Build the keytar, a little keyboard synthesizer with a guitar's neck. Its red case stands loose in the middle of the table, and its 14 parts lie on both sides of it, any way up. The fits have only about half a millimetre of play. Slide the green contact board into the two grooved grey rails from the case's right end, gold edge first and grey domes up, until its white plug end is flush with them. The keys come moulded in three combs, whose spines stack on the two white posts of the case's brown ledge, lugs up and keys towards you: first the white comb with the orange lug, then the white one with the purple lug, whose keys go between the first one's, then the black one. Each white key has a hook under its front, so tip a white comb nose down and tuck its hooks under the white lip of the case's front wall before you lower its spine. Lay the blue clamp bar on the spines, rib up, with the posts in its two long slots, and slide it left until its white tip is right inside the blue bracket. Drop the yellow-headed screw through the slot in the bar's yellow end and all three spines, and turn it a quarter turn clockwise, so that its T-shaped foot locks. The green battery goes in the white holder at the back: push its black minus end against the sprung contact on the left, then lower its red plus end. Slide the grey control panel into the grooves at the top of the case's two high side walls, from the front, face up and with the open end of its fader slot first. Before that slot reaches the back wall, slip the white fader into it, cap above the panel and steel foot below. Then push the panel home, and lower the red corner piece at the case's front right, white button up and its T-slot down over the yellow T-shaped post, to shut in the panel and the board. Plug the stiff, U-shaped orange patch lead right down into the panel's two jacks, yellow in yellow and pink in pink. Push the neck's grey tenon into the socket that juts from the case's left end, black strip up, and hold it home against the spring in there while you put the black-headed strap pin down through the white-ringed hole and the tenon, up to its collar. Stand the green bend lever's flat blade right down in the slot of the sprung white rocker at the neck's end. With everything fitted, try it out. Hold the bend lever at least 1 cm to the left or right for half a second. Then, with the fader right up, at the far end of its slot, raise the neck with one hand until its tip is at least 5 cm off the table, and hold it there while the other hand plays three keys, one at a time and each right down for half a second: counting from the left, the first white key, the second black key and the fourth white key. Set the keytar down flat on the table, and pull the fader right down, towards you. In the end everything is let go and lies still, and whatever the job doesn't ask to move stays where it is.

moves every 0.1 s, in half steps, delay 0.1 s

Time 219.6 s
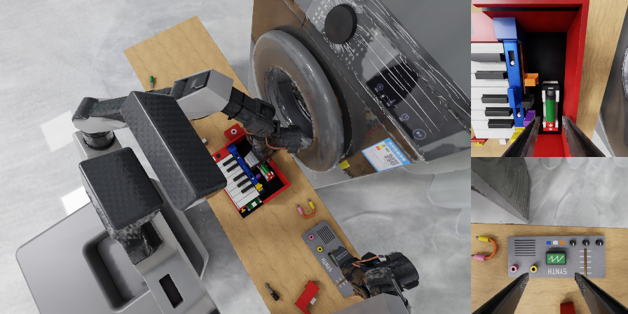C577 R579690213507600505556501417057 L524693289513597480583501556024

R514514497501500498500
R514514497
R512512496
R514512497
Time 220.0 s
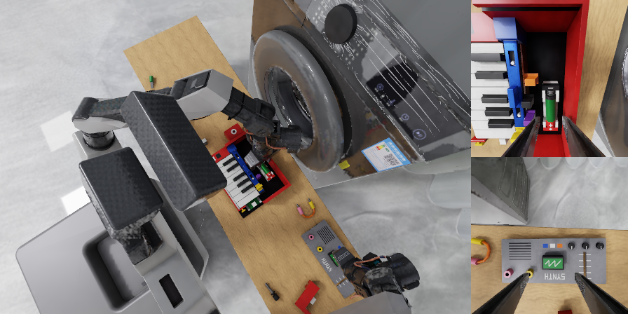C577 R581692212507600506556501417057 L524693289513597480583501556024

R510508499
R506506499
hold
hold
